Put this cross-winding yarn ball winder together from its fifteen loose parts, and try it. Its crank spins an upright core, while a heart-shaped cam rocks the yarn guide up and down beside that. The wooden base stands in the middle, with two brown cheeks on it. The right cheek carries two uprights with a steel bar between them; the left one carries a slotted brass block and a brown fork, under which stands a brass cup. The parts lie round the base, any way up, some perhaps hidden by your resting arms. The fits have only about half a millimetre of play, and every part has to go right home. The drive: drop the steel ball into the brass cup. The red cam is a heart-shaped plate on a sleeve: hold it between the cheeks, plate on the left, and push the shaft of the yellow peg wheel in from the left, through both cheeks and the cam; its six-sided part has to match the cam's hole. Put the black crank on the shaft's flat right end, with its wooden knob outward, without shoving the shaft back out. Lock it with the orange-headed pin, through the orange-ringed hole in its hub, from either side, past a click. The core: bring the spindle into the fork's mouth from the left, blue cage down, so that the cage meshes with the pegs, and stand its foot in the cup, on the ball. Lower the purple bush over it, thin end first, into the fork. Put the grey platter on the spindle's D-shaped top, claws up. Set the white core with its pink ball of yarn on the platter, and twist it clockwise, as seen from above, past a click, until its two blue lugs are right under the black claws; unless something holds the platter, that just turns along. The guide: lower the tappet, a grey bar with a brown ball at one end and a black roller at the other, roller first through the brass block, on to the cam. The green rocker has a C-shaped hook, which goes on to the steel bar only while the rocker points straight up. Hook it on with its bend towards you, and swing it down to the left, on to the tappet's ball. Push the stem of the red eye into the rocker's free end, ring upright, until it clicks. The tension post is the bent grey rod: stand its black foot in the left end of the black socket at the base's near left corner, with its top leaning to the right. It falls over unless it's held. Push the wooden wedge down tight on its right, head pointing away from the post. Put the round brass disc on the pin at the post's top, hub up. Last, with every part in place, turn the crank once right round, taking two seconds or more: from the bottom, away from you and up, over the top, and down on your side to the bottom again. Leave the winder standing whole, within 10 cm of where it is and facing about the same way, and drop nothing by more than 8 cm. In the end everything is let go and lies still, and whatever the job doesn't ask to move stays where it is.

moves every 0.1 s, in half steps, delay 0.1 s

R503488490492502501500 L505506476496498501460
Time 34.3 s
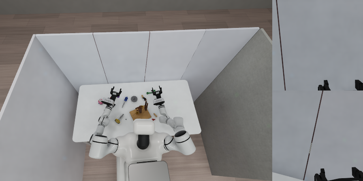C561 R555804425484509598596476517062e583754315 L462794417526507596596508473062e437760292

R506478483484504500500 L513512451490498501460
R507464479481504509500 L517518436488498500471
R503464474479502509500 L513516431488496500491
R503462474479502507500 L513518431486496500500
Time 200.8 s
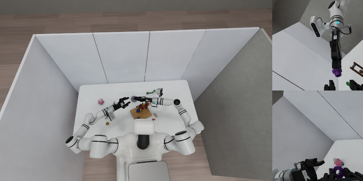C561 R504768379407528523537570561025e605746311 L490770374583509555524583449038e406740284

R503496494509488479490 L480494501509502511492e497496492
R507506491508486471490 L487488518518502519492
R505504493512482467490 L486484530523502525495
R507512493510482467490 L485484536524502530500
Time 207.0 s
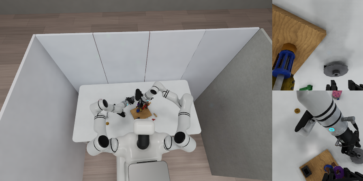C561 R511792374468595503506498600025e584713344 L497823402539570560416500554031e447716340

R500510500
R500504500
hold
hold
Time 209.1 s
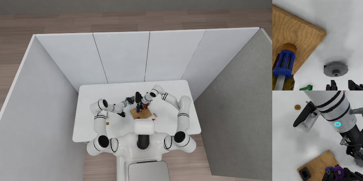C561 R510802374466594504503497600025e584719342 L497823402539570560416500555031e447716340

R500492500
R500494500
R500496500
R500496500
R500494500
R500492500
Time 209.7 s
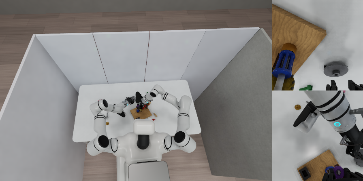C561 R510801374466594504503497600025e584719343 L497823402539570560416500555031e447716340

R500494500
R500496500
R500498500502500502490
hold
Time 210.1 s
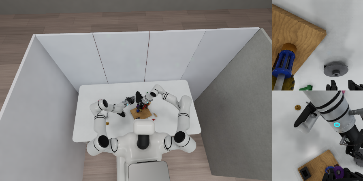C561 R510800374466594504503497600025e585719342 L497823402539570560416500555031e447716340

R502498500501502504490
R500498500
R502500498502500502490
hold
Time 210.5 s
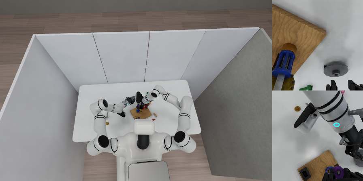C561 R510800373465593505504497600025e586719342 L497823402539570560416500555031e447716340

hold
hold
hold
hold
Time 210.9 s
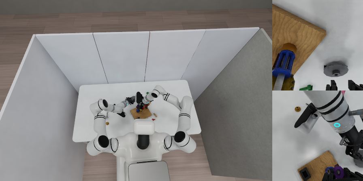C561 R510800373464593505504496600025e587719342 L497823402539570560416500555031e447716340

hold
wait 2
R500504500502500502490
R502508500501500504490
R502510498
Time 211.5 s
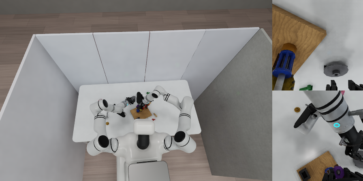C561 R510800374463593506504495600025e587720341 L497823402539570560416500555031e447716340

R504512499
R504516497
R506518497
R509518495
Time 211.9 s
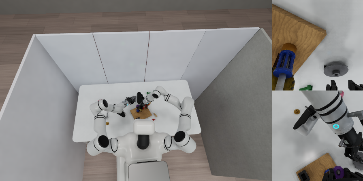C561 R509800374461592506504495600025e588720341 L497823402539570560416500555031e447716340

R509518495
R509516495
R509514495
R509514495
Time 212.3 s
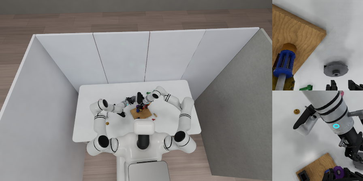C561 R509801374461592506504495600025e588721341 L497823402539570560416500555031e447716340

R509514495
R509514495
R509514495
R509512495
R509512495
R509512495
R509512495
R509512495
R509510495500500498509
R509506495
R509502495
R502494498
R500496498
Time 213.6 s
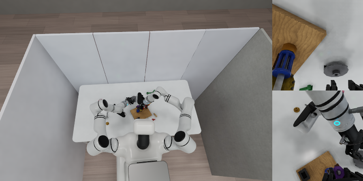C561 R511802374462592507504495600026e589721340 L497823402539570560416500555031e447716340

R498496500
hold
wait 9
R500500500500500502500
hold
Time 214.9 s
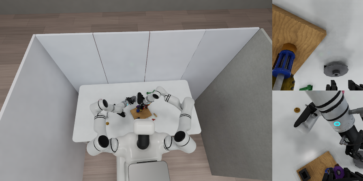C561 R510801373462592506504495600026e589721340 L497823402539570560416500555031e447716340

R500502500501500504500
hold
hold
R500500500501500504500
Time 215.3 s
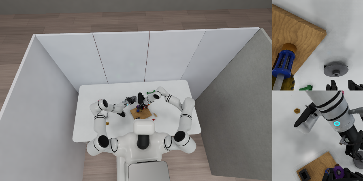C561 R511801373460592507504495600026e590721340 L497823402539570560416500555031e447716340

hold
hold
hold
R498502500
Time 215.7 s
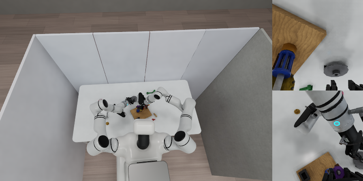C561 R511801373459591507504494600026e591722339 L497823402539570560416500555031e447716340

R500506500502500502500
R500508500
R500510498
R502510498
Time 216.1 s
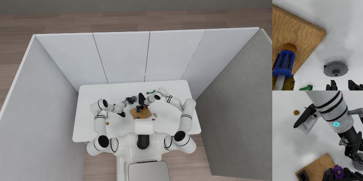C561 R510801374457590508504493600026e591722339 L497823402539570560416500555031e447716340

R504508497
R504506497
R503504496
R503504496
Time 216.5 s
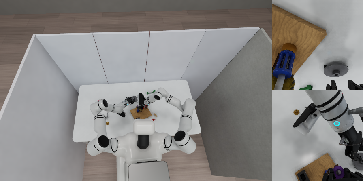C561 R510802374458590508504493600026e591723339 L497823402539570560416500555031e447716340

R500504498
hold
hold
hold
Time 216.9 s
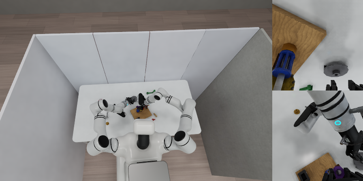C561 R510802373458590508504493600026e591723339 L497823402539570560416500555031e447716340

hold
R500504500
R500508500500500502500
R500506500
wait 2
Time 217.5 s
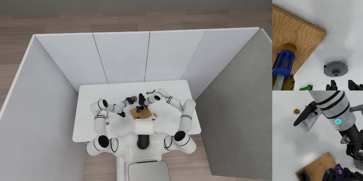C561 R510803373457590508504494600026e592724338 L497823402539570560416500555031e447716340

hold
R500500502500500500514
R500500502500500500513
R498498500500500500508
